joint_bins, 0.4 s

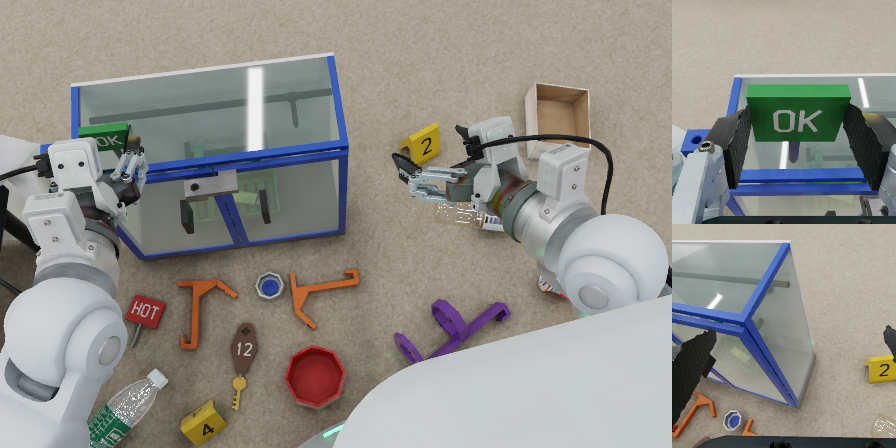R joints -74 57 22 133 54 -41 22, 457 -140 410, 81 33 -48, 24 -94 -24, 101. L joints 57 -43 -15 -124 -59 34 -32, 545 232 442, 90 -12 -42, -13 -99 0, 56. Camera 103 66 1172, 34 -9 -94, -25 -97 0

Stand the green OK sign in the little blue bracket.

195 134 70 112 223 132 225 246 118 160 127 167 114 103 166 37
